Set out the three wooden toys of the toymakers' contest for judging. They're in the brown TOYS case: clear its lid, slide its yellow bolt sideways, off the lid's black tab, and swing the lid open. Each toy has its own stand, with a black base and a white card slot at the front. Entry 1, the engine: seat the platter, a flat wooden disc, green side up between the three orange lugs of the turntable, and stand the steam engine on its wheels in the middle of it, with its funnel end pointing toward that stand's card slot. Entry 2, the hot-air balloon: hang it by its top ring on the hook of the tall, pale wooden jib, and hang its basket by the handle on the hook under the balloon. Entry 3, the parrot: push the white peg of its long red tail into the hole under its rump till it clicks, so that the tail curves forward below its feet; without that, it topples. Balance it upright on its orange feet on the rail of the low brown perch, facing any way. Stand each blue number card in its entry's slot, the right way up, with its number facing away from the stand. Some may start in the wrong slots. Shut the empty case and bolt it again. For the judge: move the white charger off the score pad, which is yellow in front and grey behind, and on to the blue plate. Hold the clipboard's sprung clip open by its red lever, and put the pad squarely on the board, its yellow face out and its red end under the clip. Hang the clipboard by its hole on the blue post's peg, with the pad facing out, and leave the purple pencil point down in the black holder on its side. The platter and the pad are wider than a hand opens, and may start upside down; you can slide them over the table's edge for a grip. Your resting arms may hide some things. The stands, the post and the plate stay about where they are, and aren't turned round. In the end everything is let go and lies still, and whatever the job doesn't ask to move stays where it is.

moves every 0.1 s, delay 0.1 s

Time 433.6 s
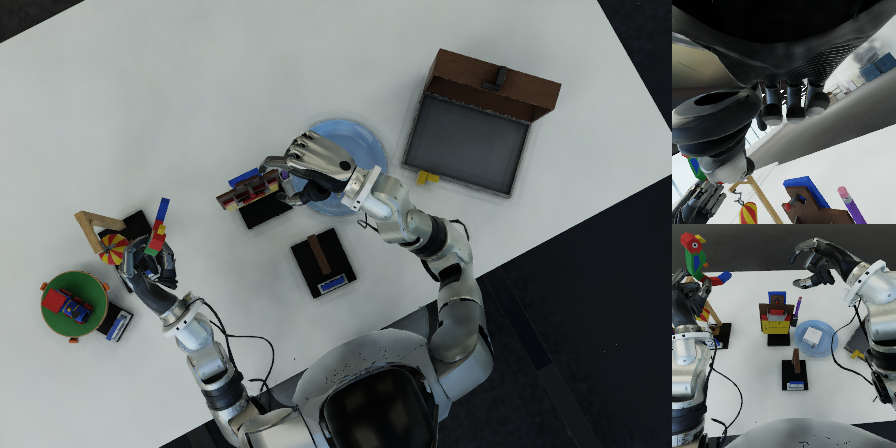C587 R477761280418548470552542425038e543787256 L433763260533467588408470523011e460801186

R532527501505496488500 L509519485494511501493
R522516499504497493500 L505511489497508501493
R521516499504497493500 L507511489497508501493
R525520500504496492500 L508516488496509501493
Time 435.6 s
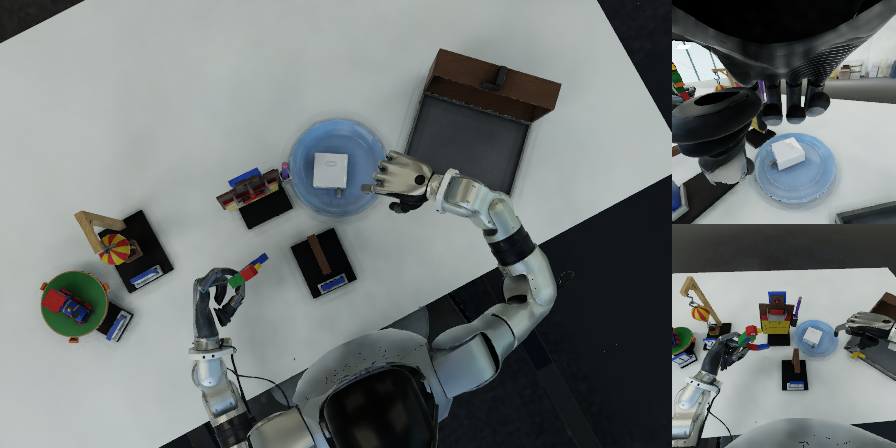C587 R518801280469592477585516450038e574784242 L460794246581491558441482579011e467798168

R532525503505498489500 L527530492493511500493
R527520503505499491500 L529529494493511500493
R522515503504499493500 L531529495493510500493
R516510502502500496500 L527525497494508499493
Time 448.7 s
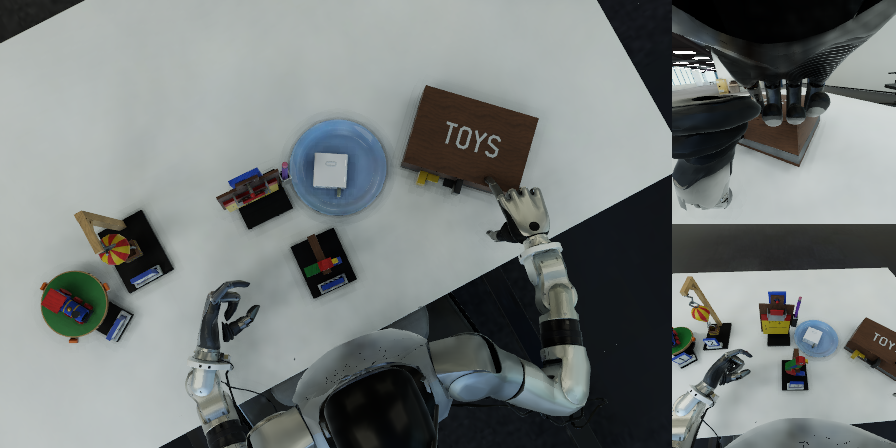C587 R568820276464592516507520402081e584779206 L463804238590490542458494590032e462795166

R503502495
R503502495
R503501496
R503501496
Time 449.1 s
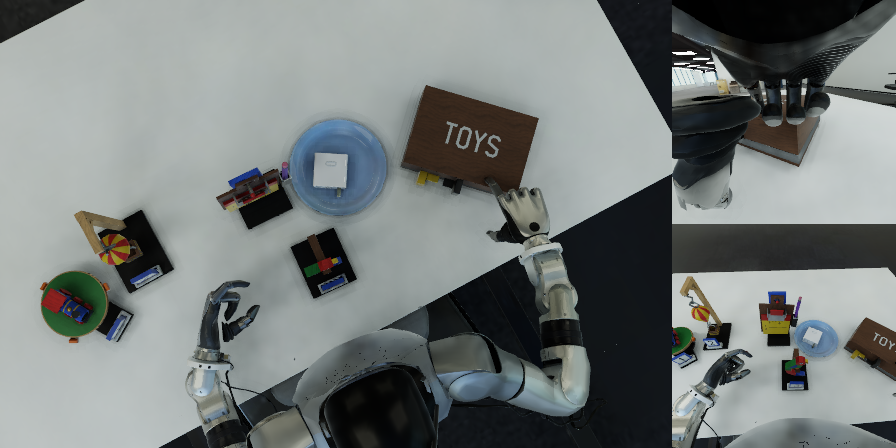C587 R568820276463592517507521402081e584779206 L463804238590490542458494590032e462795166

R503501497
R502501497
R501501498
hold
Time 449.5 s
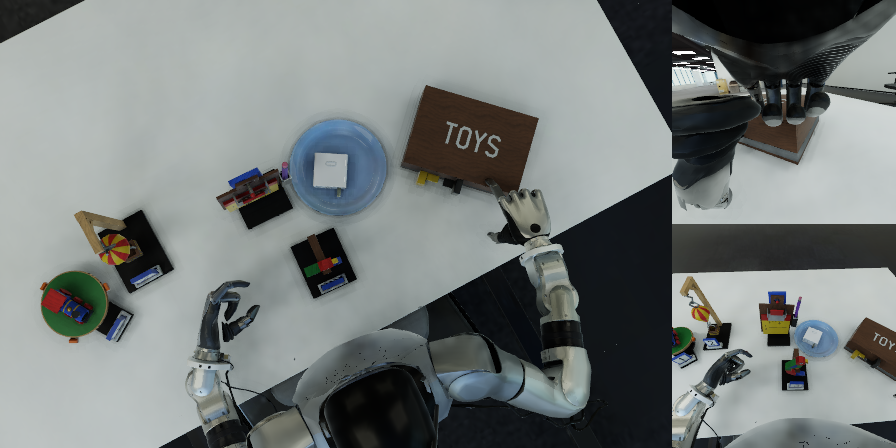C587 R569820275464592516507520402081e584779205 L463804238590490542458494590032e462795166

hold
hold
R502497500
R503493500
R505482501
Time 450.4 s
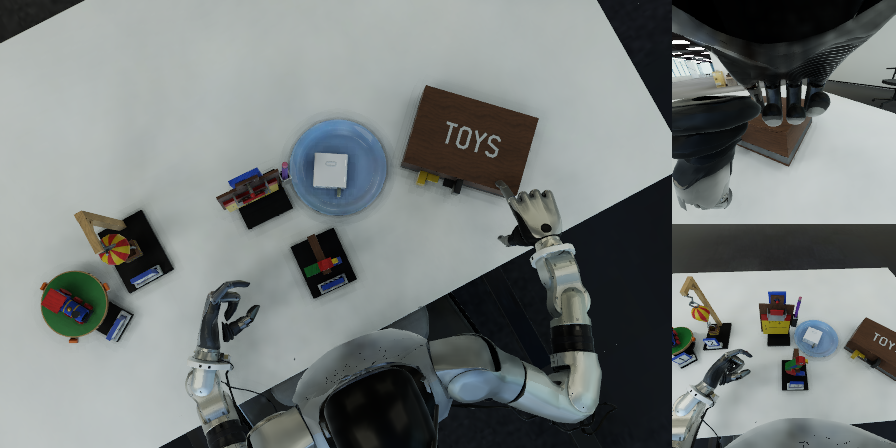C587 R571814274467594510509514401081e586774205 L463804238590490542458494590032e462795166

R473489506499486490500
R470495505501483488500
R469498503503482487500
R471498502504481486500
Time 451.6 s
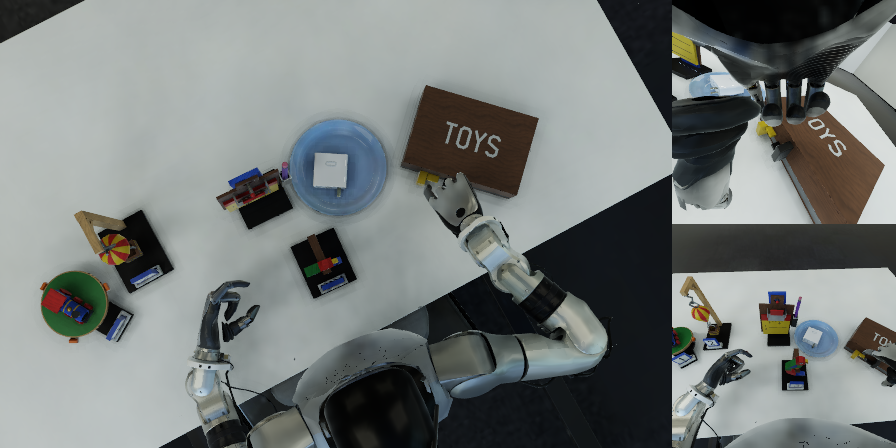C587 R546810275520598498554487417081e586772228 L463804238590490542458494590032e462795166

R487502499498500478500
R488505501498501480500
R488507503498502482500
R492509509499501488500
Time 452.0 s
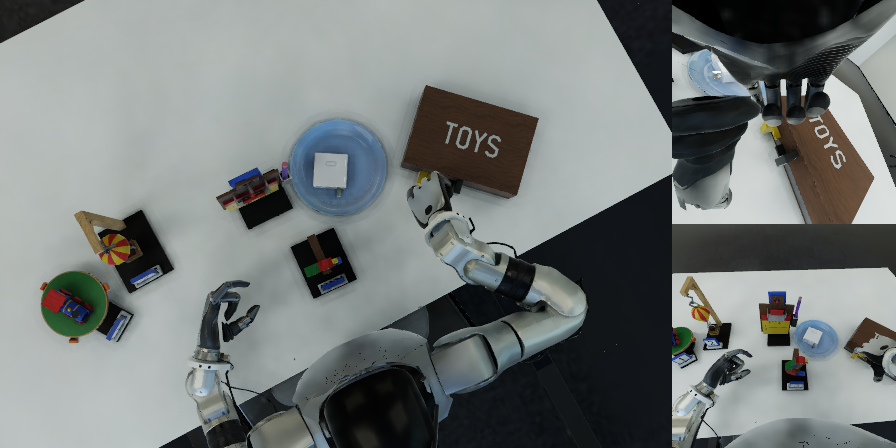C587 R541811275539592494550473417081e581776238 L463804238590490542458494590032e462795166

R495509511501500492500
R498507512502499496500
R495503513504499498500
R495500513504499499500
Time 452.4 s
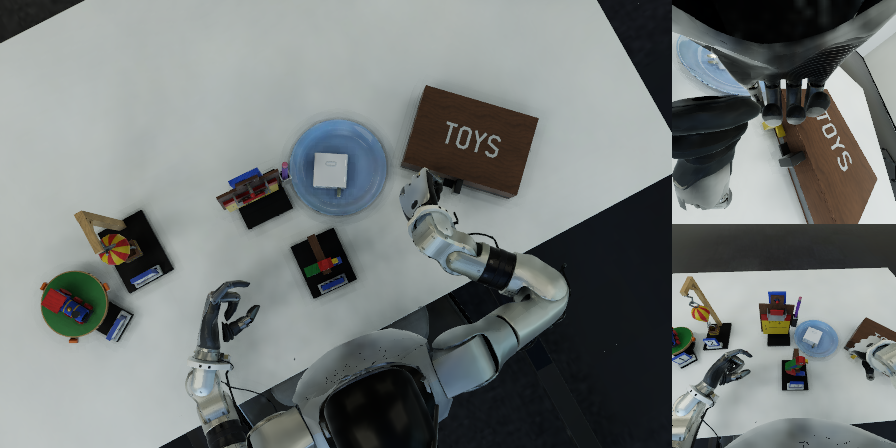C587 R540815277548587490545466417081e576780242 L463804238590490542458494590032e462795166

R494500513504498500500
R494500513504498500500
R494500513504498500500
R494497511505498500500
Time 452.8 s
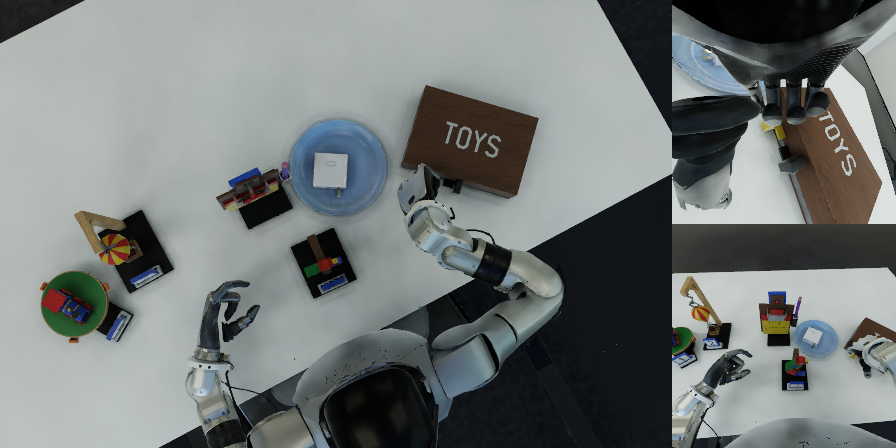C587 R539817279548587489544465417081e575782243 L463804238590490542458494590032e462795166

R496495510505498501500
R496494508505498501500
R496494508504498501500
R496494508504498501500
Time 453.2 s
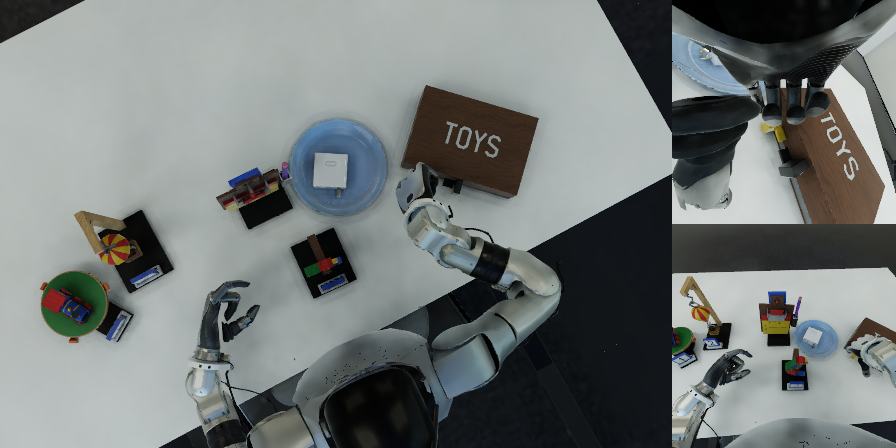C587 R539818279548587490545466417081e574782243 L463804238590490542458494590032e462795166

R497494508504498501500
R497495506503499501500
R499496504
R499497503
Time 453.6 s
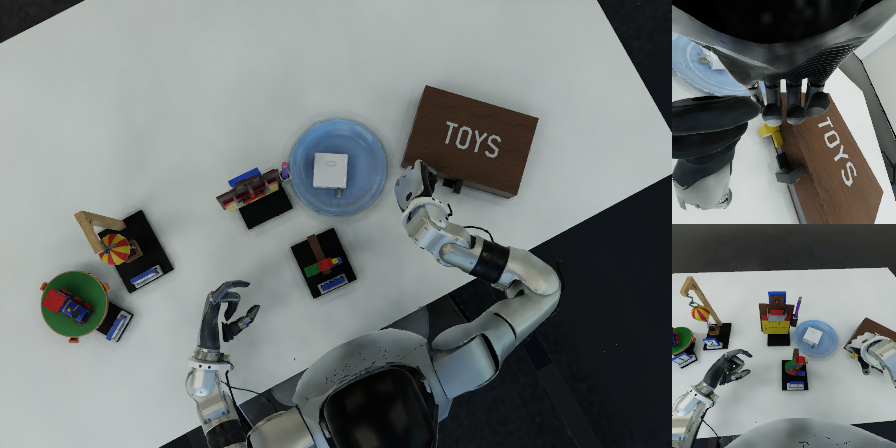C587 R538817281548588493546468417081e574782244 L463804238590490542458494590032e462795166

hold
hold
hold
hold
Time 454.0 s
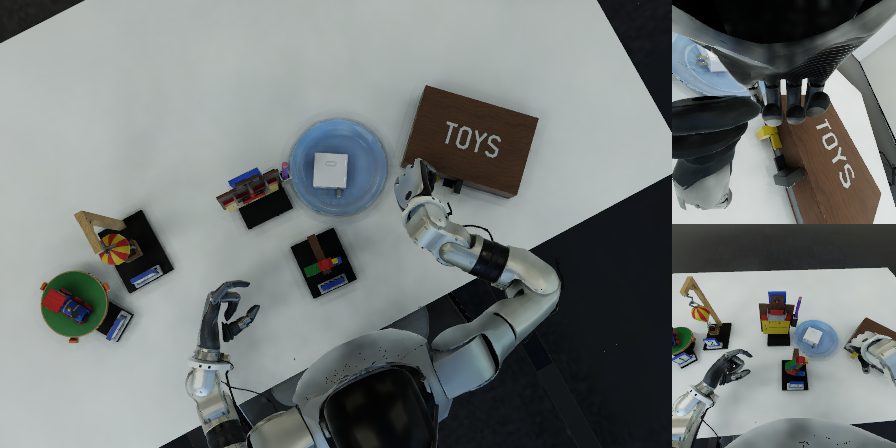C587 R538817281548588493546469417081e574782244 L463804238590490542458494590032e462795166

R502503500
R503506500501499500500
R506511500
R508515500
R510515498
R511513497
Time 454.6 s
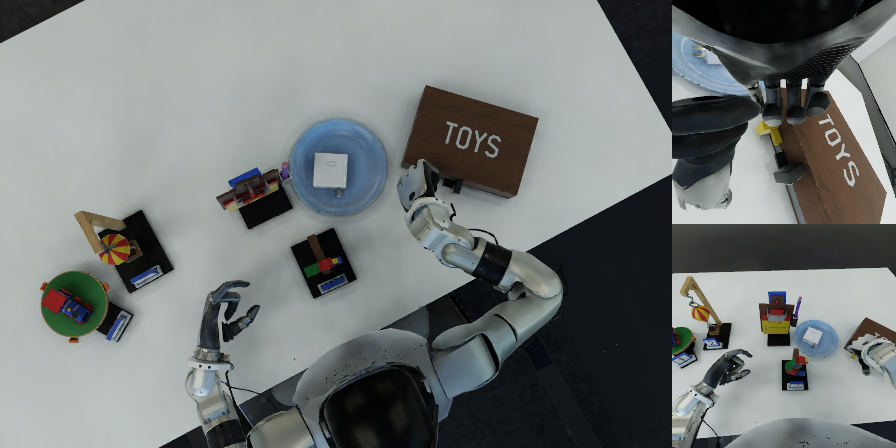C587 R540820281548588495547470417081e575782242 L463804238590490542458494590032e462795166

R512507497
R512503497
R510501497
R507500496
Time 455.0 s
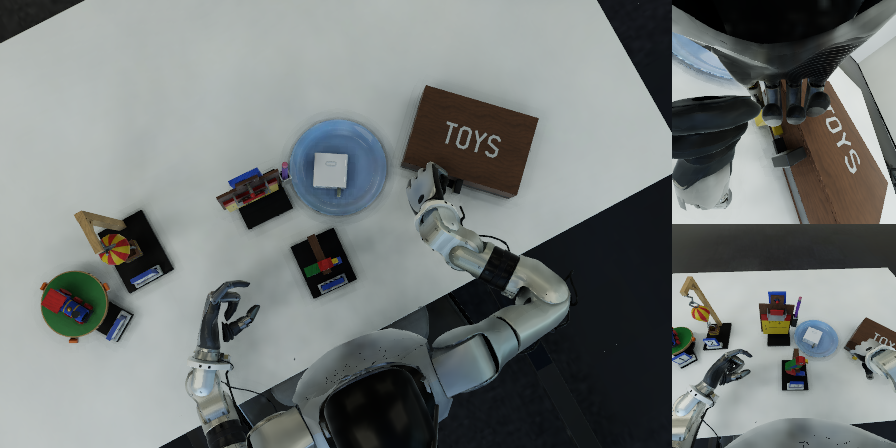C587 R544823281548587495547470417081e577781240 L463804238590490542458494590032e462795166

R507500496
R508500496
R505500496
R504500497
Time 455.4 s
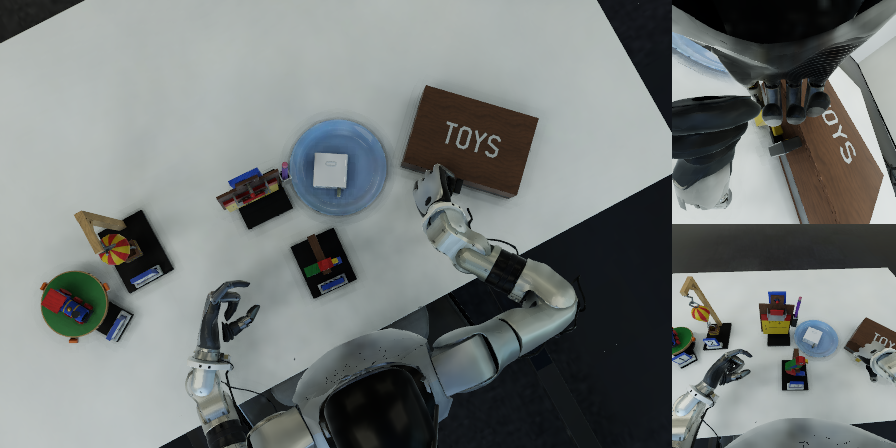C587 R547823280548587495547470417081e579779238 L463804238590490542458494590032e462795166

R504500497
R503501497
R502501497
R500501498
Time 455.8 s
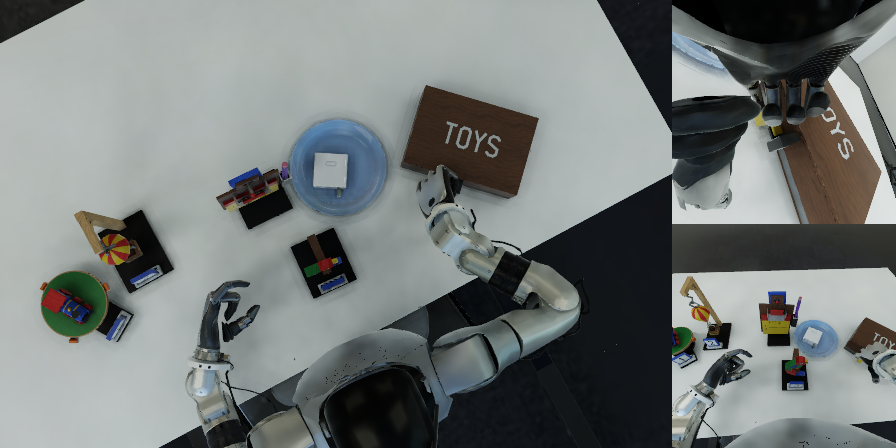C587 R548822280548588495547470417081e580778237 L463804238590490542458494590032e462795166

R500501498
R501501498
R500501498
R500501498
R500501498
R500501498
R501501498
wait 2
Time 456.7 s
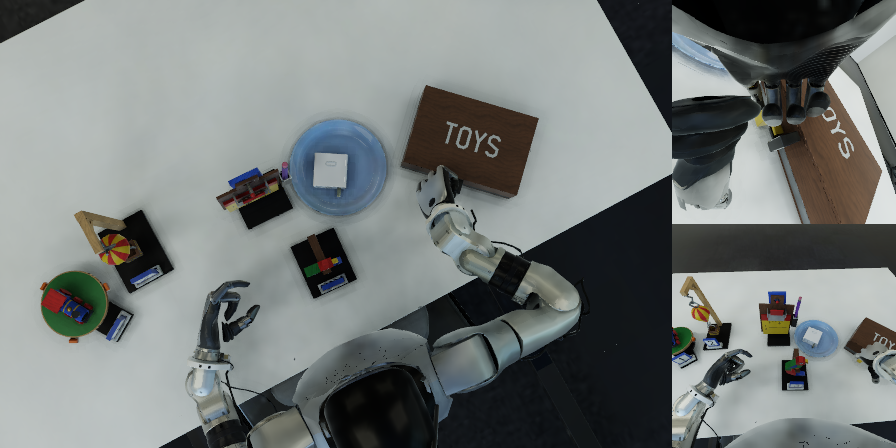C587 R548823279547588495547470417081e580778237 L463804238590490542458494590032e462795166

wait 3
R501500500
R502500499
R502500499
hold
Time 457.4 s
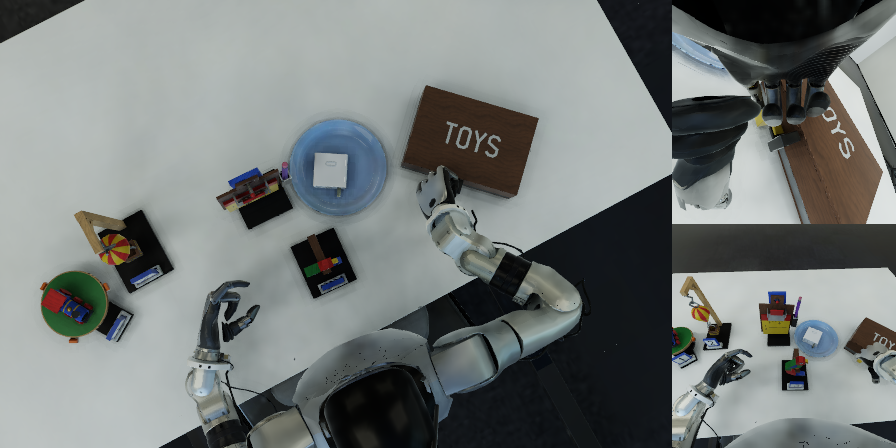C587 R548823279547588496547471417081e581778237 L463804238590490542458494590032e462795166

hold
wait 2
R499499500
R497498501
R492492502
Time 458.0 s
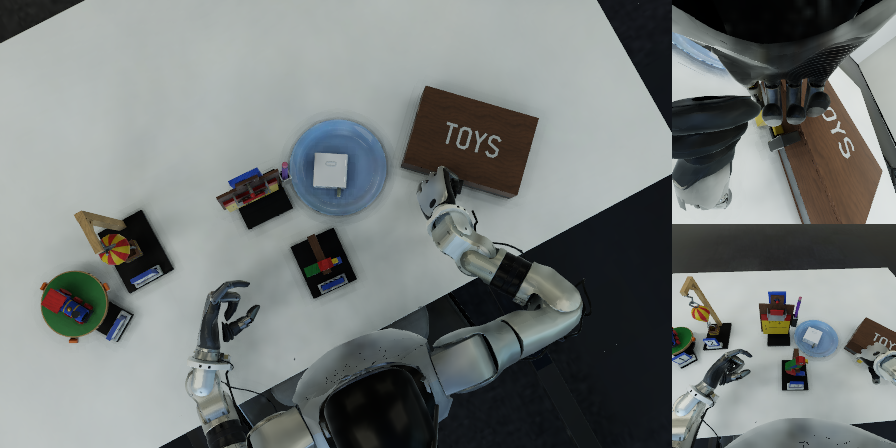C587 R548822279548588495547470417081e580778238 L463804238590490542458494590032e462795166

R487486503
R480476504
R476471504500499504500
R470466508501500508500
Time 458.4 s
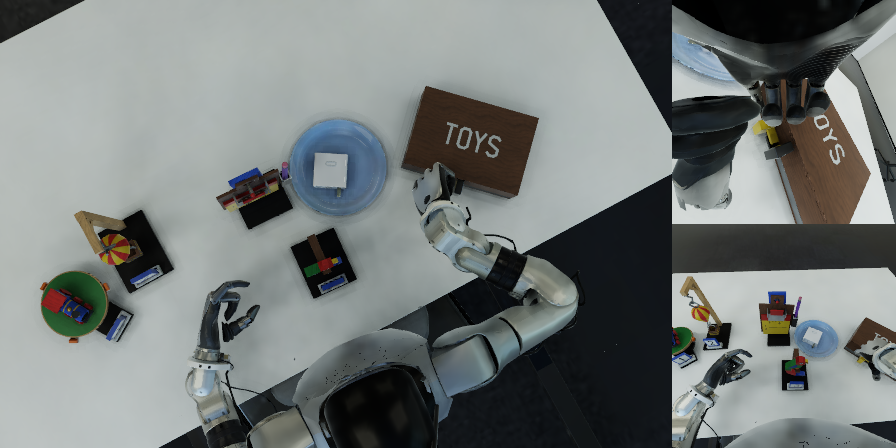C587 R544815280549587494545469417081e578778242 L463804238590490542458494590032e462795166

R466465512501501512500
R463471516501501516500
R464478517500502517500
R471485516500503515500
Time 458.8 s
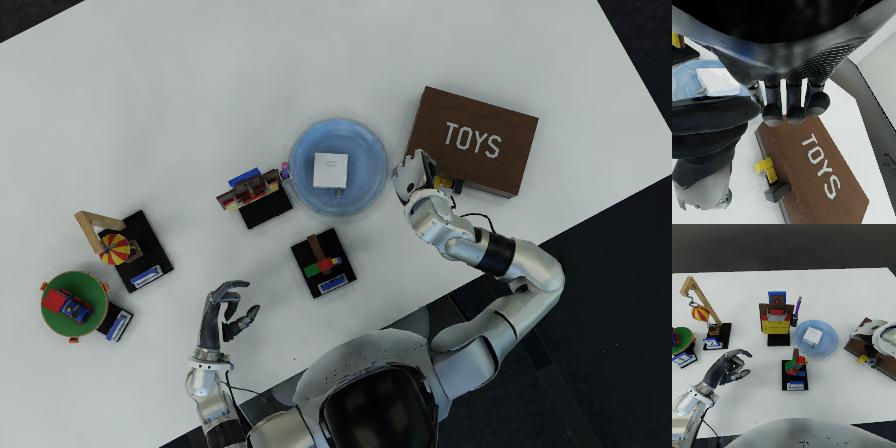C587 R534806284537593494548475416081e573778247 L463804238590490542458494590032e462795166

R469491518501503515500
R466496520502503517500
R469498517502502515500
R470505518502502514500
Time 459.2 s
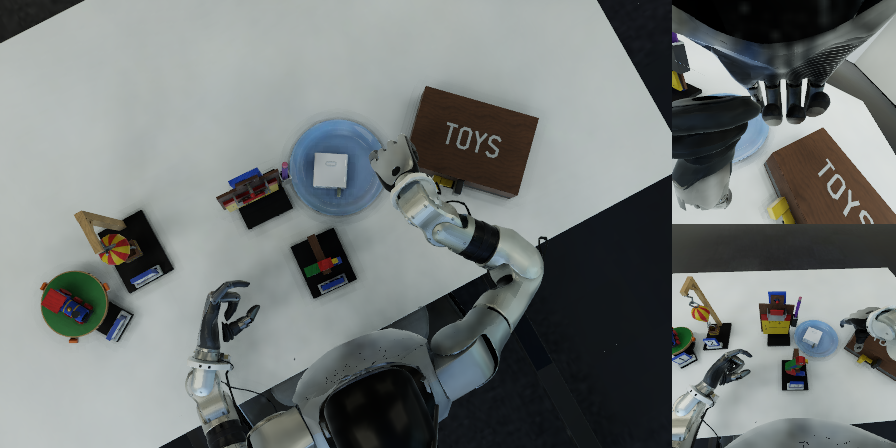C587 R523803289520598492549483414081e567781252 L463804238590490542458494590032e462795166

R468509520503502514500
R469510519503501514500
R475511517503501511500
R478511514503501510500
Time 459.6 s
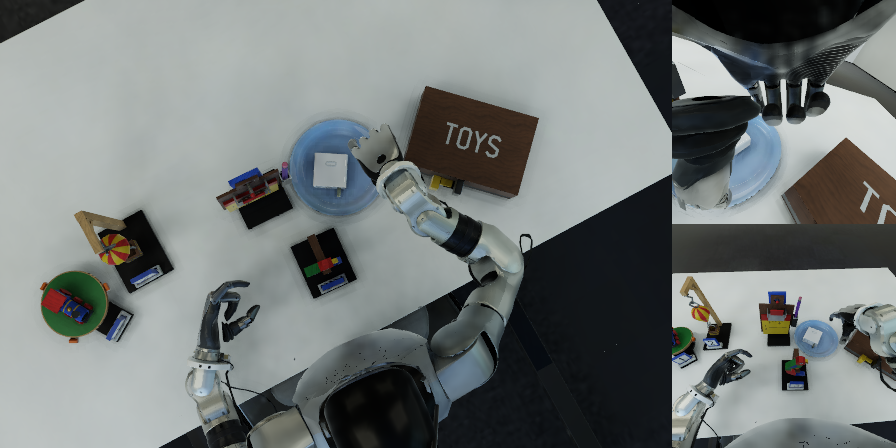C587 R514807294505599491548490413081e560785253 L463804238590490542458494590032e462795166

R479510512503500509500
R482507510504500507500
R485505509503500506500
R487502507503500505500
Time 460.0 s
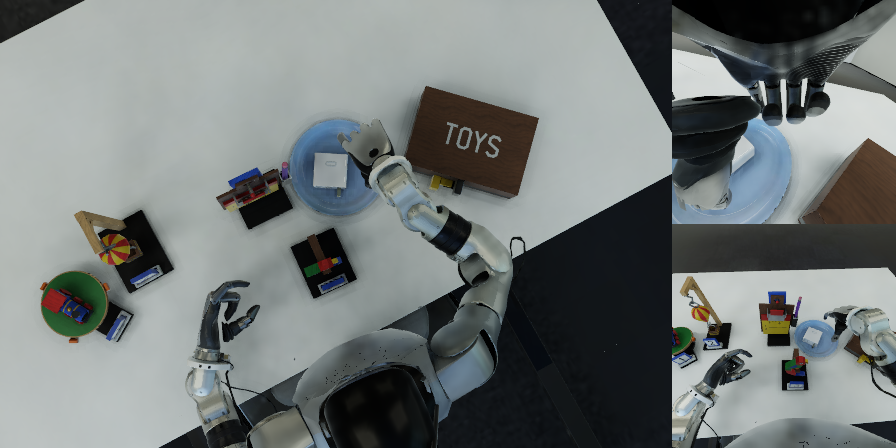C587 R510812297497600491547494412081e557787253 L463804238590490542458494590032e462795166

R489500506503499504500
R488500505503499504500
R487501505503499504500
R487501505503499504500
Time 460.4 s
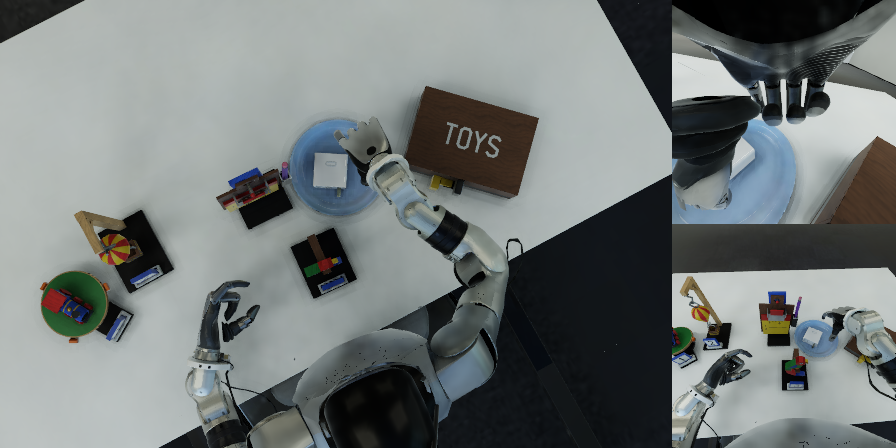C587 R508815298494599492546495411081e556788252 L463804238590490542458494590032e462795166

R488501505503499504500
R489498504503498503500
R490496503503498503500
R491494502503498502500
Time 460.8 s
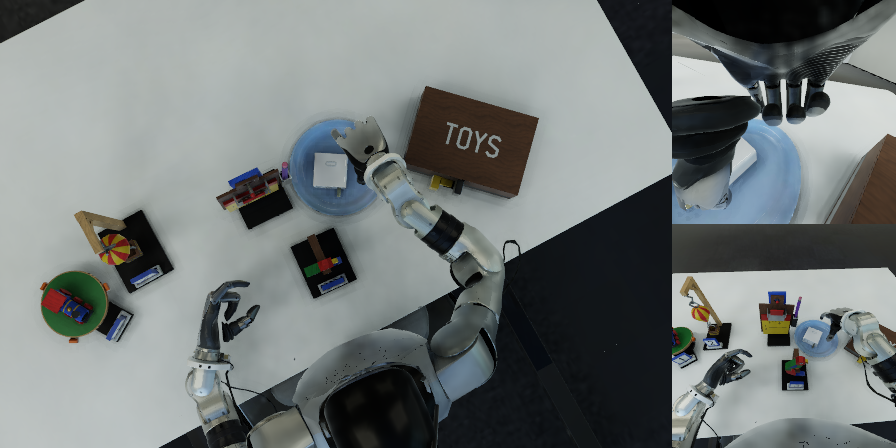C587 R507817299492599492546496411081e554789252 L463804238590490542458494590032e462795166

R491494502503498502500
R491494502503498502500
R491494502503498502500
R494495502502499501500
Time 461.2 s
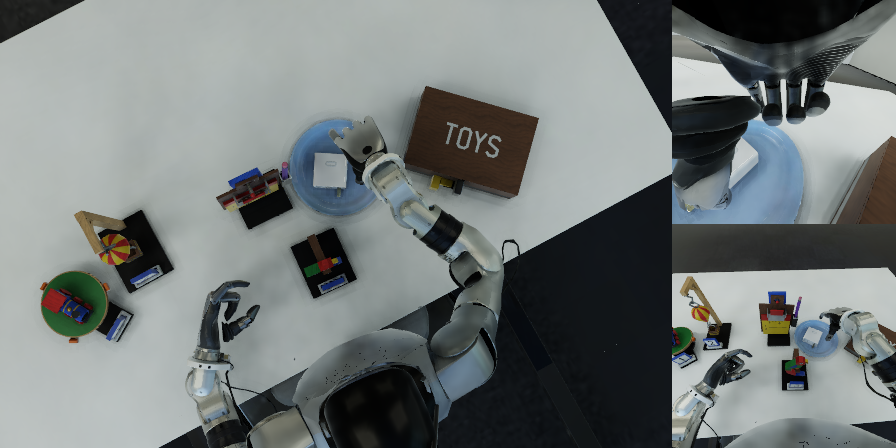C587 R505816299491599493547498412081e554789252 L463804238590490542458494590032e462795166

R497497502
R499498501
R500500500
hold
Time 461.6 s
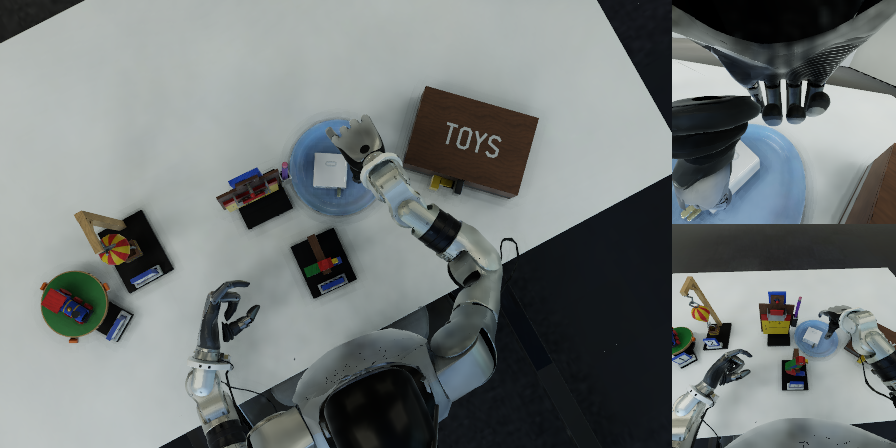C587 R505815300491599494547499412081e553789253 L463804238590490542458494590032e462795166

hold
hold
hold
hold
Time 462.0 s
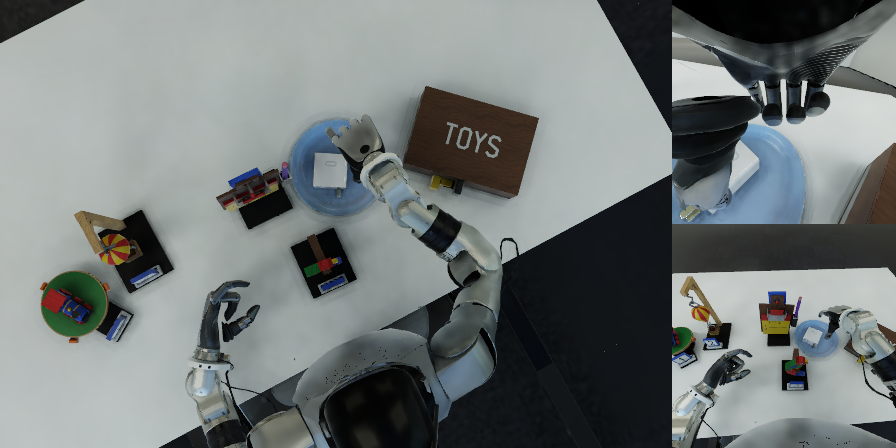C587 R505815300491599494547499412081e553789253 L463804238590490542458494590032e462795166

hold
hold
hold
hold
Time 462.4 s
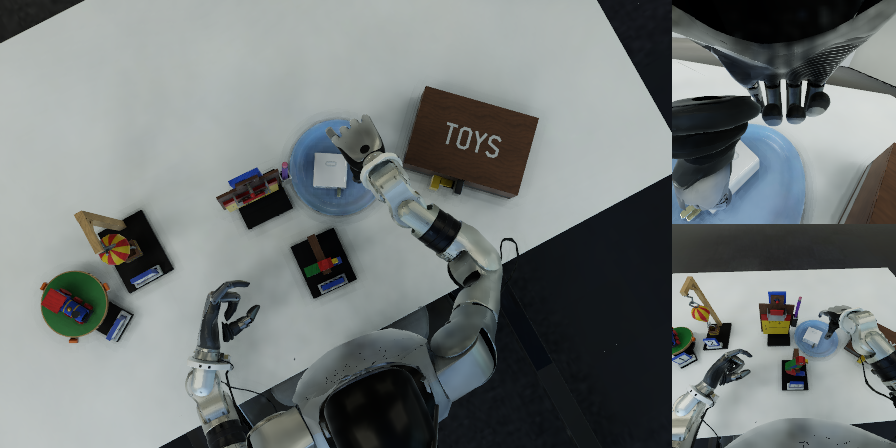C587 R505815300491599494547499412081e553789253 L463804238590490542458494590032e462795166

hold
hold
hold
hold
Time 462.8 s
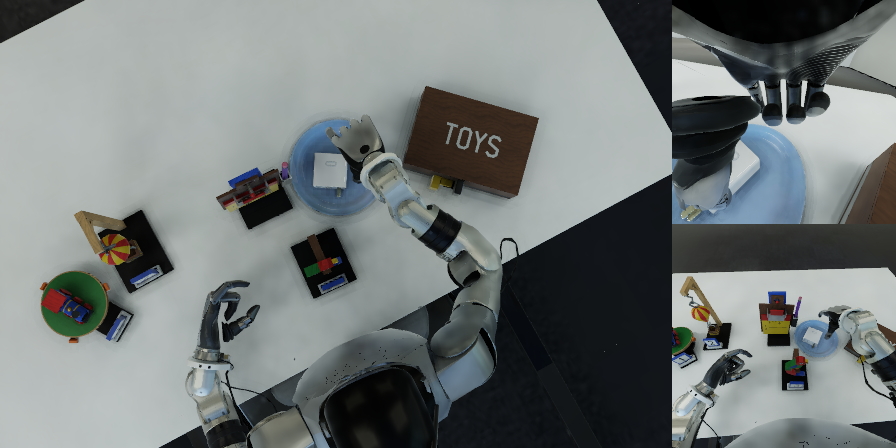C587 R505815300491599494547499412081e553789253 L463804238590490542458494590032e462795166

done
